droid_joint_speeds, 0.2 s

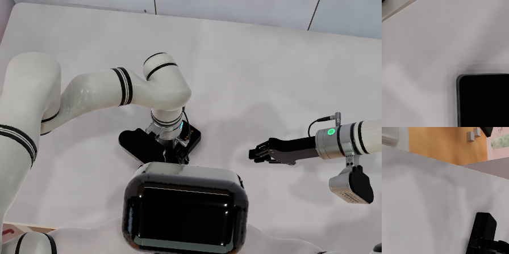R joints 20 78 -120 -75 -63 -63 -4, 288 -124 125, 5 78 -63, 3 63 78, 13. L joints -73 -109 147 53 107 69 -26, 323 58 22, 0 1 -100, 57 82 1, 60. Camera -64 -15 1017, 42 3 -91, 7 -100 0

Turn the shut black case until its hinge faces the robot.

[0.01, -0.01, 0.01, 0.00, 0.01, -0.02, 0.00, 0.80, 0.01, 0.01, 0.00, 0.03, 0.00, 0.00, -0.01, 0.16]
